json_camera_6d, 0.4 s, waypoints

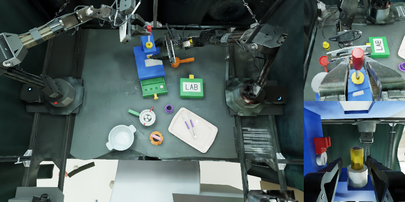R -5 -232 931, -97 20 11, 16 94 -29, 43. L -16 -275 759, 88 10 46, 2 97 -26, 15. Camera 983, 1 -27 -96
{"right": {"position": [-0.005, -0.232, 0.931], "rotation": [0.161, 0.267, 0.950, 0.162, 0.943, -0.292], "gripper": 0.043}, "left": {"position": [-0.016, -0.275, 0.759], "rotation": [0.468, -0.239, -0.851, 0.022, 0.965, -0.260], "gripper": 0.015}}

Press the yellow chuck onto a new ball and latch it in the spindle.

{"right": {"position": [-0.009, -0.227, 0.930], "rotation": [0.161, 0.257, 0.953, 0.176, 0.943, -0.284], "gripper": 0.044}, "left": {"position": [-0.016, -0.275, 0.759], "rotation": [0.468, -0.240, -0.851, 0.022, 0.965, -0.260], "gripper": 0.009}}
